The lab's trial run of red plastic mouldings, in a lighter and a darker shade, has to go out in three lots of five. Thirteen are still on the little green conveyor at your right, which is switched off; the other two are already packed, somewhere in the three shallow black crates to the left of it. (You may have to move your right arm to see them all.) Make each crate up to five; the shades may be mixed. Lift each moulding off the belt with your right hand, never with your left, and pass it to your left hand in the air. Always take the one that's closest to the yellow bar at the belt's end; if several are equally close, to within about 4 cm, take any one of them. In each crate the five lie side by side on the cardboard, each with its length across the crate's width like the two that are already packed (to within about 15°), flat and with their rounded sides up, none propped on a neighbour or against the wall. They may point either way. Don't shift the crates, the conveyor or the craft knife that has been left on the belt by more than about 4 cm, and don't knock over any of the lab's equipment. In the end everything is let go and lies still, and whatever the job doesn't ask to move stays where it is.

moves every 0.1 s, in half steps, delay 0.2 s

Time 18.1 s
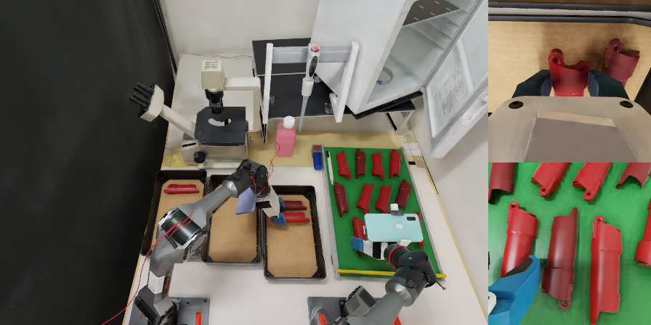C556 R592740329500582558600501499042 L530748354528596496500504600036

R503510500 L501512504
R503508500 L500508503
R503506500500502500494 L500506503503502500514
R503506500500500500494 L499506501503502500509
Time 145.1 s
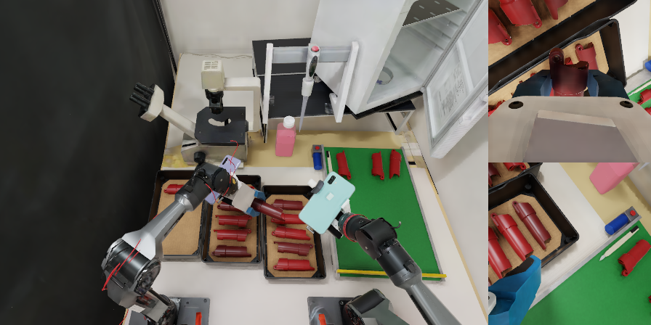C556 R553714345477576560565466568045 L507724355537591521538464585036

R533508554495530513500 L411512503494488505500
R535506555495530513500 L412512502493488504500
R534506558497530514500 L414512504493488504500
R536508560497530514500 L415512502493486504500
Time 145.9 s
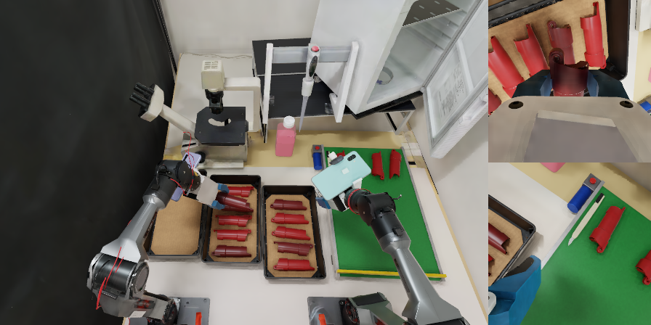C556 R566718362490579561586477545045 L477725362528593526526467591036

R544514568499528517500 L419518501489486502500
R545516570499528517500 L421520502489486502500
R545518570501528516500 L422524504489486500500
R547518571501526516500 L422524507489486500500
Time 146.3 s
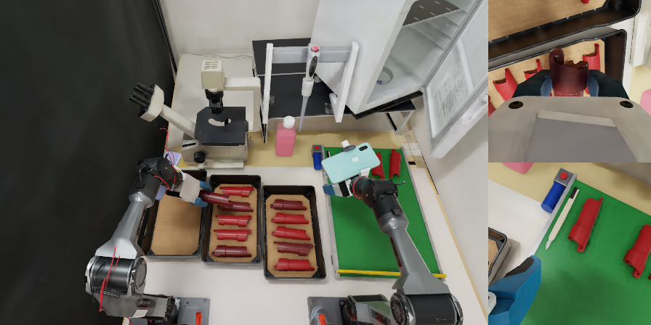C556 R573720372494579561594483531045 L463727365523594526518469594036

R547518571502526514500 L422526507489486500500
R548520570504526516500 L425524507487488498500
R544518566504524516500 L430524504487490498500
R532514547502518511500 L453520499489494497500
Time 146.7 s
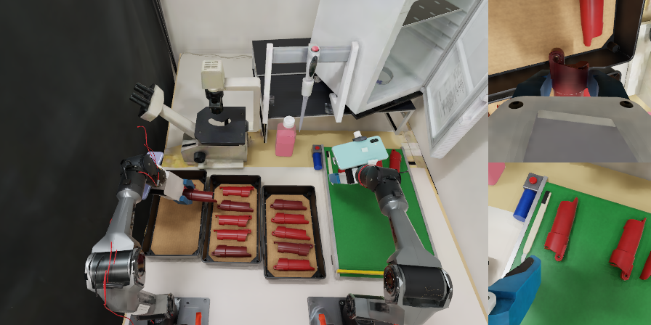C556 R581724383497579562598489518045 L448729368519595526509472596036

R525512539502514511500 L465518497490494495500
R524510535502512509500 L471518495490496495500
R524510535502512509500 L473516495490496495500
R521508529502512509500 L476516495490496495500
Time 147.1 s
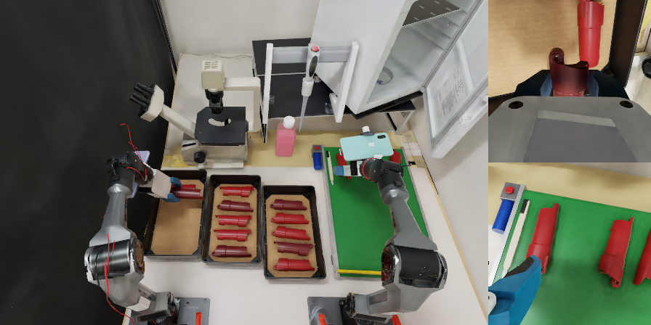C556 R586727390499578562599494509045 L438731371517595525504474596036

R517506525504510507500 L483514494493496495500
R515506522503510506500 L489514491493498495500
R513504520503508506500 L492512491493498495500
R513504518501508507500 L493514493492498494500
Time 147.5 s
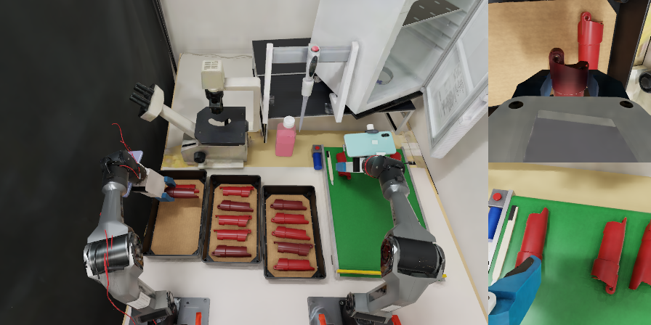C556 R589728394500578563600496505045 L433732371516596524502475597036

R515506516503508506500 L493512493493498495500
R512506516503508506500 L493512493493500495500
R509504513501506504500 L499510490493500495500
R507502507501504504500 L505510490493500495500
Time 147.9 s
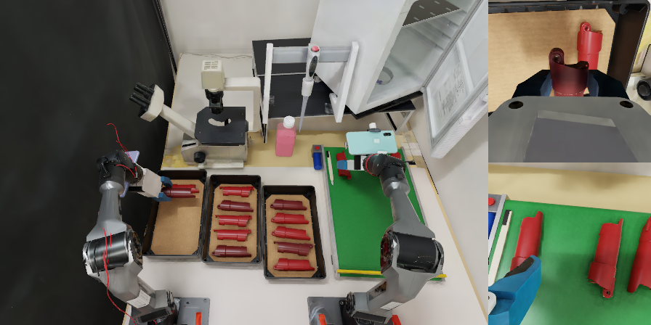C556 R591729397501577563600497502045 L430733372516596524500476597036

R505500506501504504500 L509510489493500495500
R504500504 L510508488493502495500
R503500503 L510508488493502495500
R503500503 L510508488493502495500
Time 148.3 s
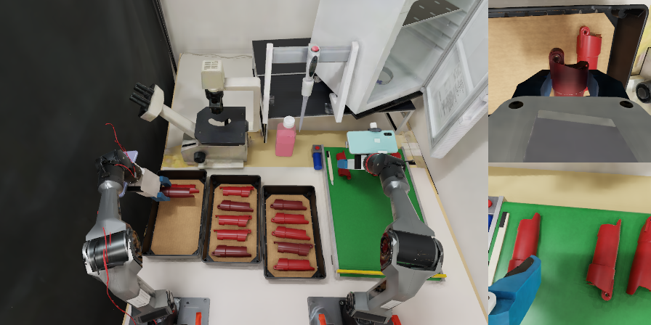C556 R591730398501577564600498501045 L429733372516596524500476597036

L509508489493500495500
L506504495
L504502499
hold
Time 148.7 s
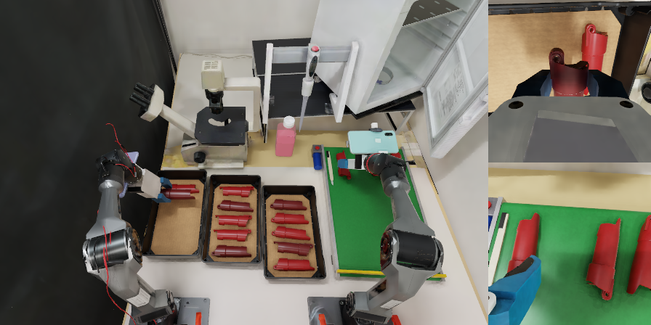C556 R591730398501577564600499500045 L430734371517596521500479598036

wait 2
R500520506 L499530501492500500500
R500542508500502503500 L500560503483500499500
R498546507 L500564503482500501500
R497552503 L498564504483500502500
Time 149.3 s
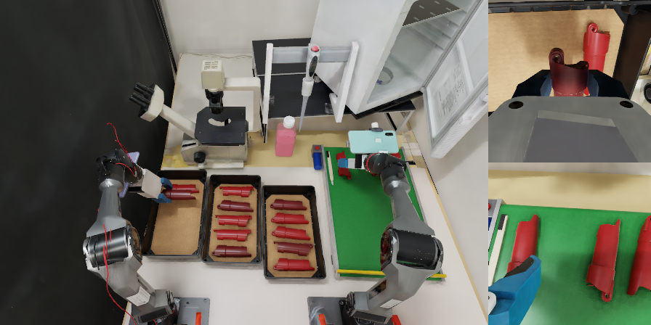C556 R592730399501576564600500499045 L430737371518597518500481598036

R497552503 L495560507484500504500
R497544503 L494552508486500505500
R497538500 L493544507488500505500
R494526497 L494528505493502504500
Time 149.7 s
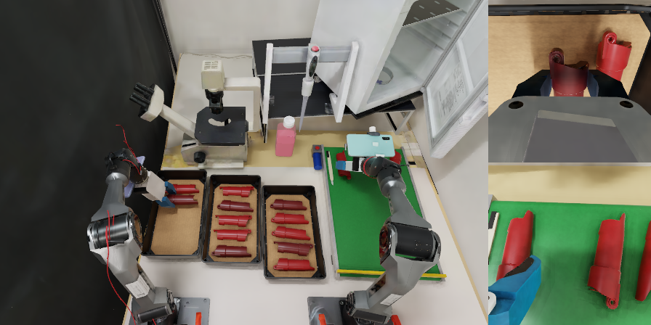C556 R592737401500576564600501498045 L431747371520598508499492600036

R496518496 L494518503496502504500
R495514494 L496508501
R493512493 L496504498
R495510491497498500494 L496502498498502504514
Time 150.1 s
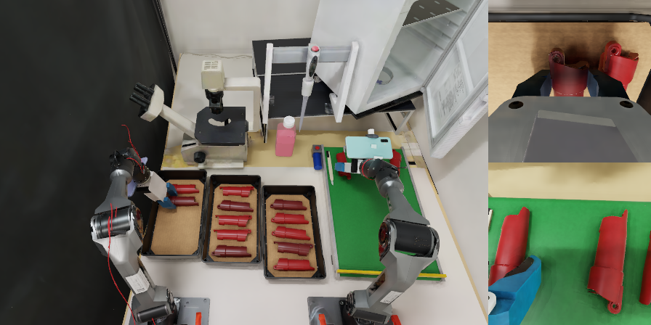C556 R592740402501576565600501498045 L430752372520598504499496600036

R495510491497498500494 L496502498498502504509
R495510491497498500488 L497504497
R495510491497498500488 L499504496
R496506496500498500488 L499502496
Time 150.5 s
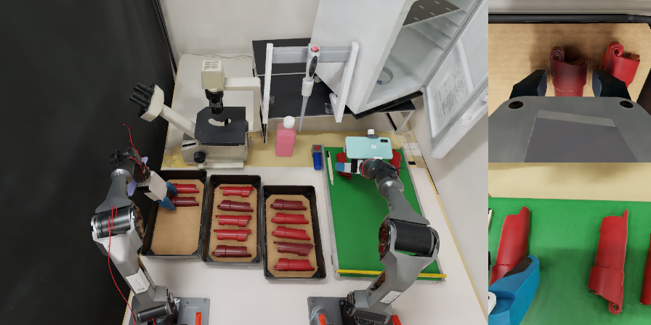C556 R592741401500576565600501498038 L430752372519598504499496600046

R496504496500498500488
R496504496499498501494
R496504496499500501494
R496488493499500501494 L500488497504500499500
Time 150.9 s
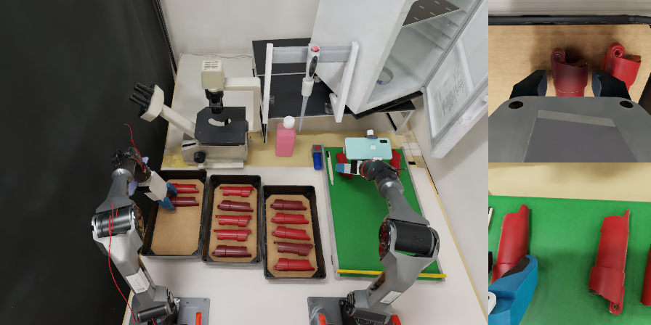C556 R592741401500576565600501499035 L430752372518598503500497600045

R496472490497500503504 L500474494507500499500
R491448478497498500500 L500444494516500499500
R488424473499496499500 L500418497524500500500
R476418465502490493500 L513410496528502498500
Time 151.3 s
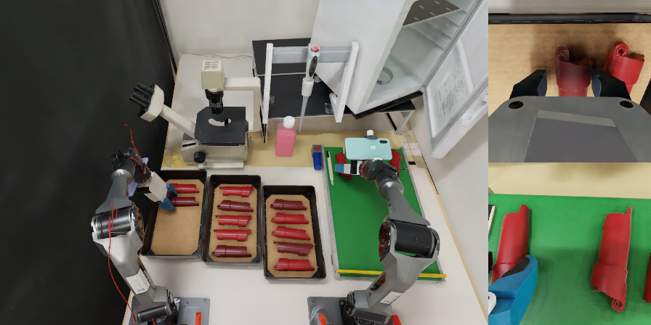C556 R591741400499577564600502499035 L430751371518598504500496600045

R462426459503486489500 L526414493527504497500
R460444463503484489500 L527432494521504497500
R455464454500482489500 L543446493517506495500
R448474447499480487500 L560454491514508495500
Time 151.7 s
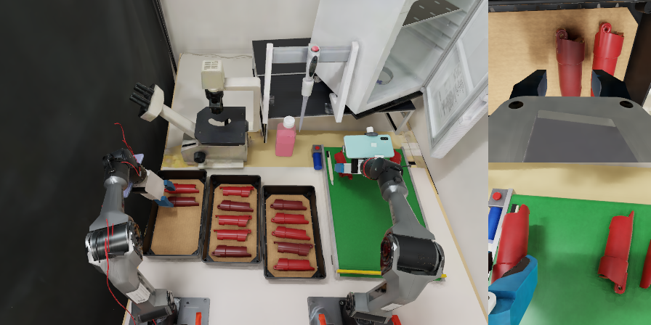C556 R586730394498577563600500504035 L431738370517597516501484599045

R444476443499478484500 L574458489514512495500
R440476441501476486500 L583460486513512493500
R443476441502474485500 L585462487512512495500
R444476443503474486500 L585464487510512493500
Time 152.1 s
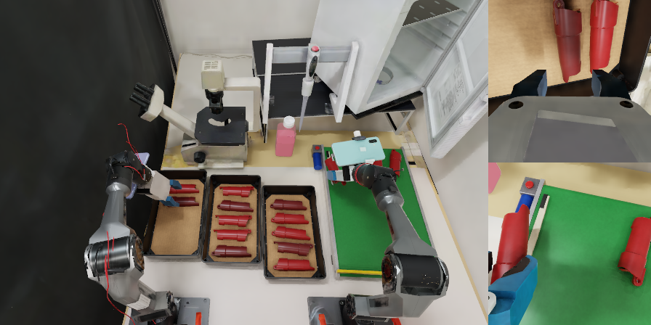C556 R577727385495578562599494516035 L440732367519596520507478597045

R444476443503472486500 L587464488510514493500
R444478443505472485500 L588466487512514492500
R447480445505474485500 L587468485512514492500
R448480447506472486500 L587468485510514491504
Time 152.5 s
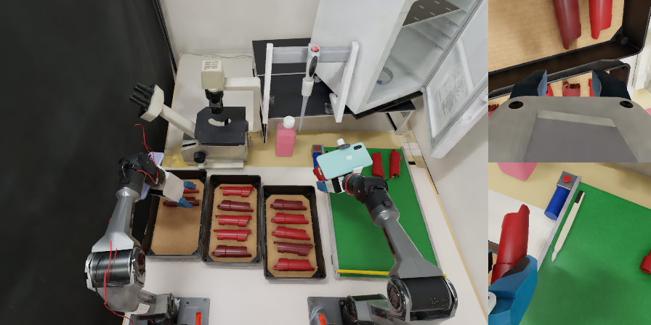C556 R566725375490579561594488531035 L453728364523595522515475595045

R450480448506472486500 L590468488510514491500
R454482453508472488500 L585470489510514491500
R455482454508472488500 L588470489509514489500
R455484454508472488500 L590470491509514489500
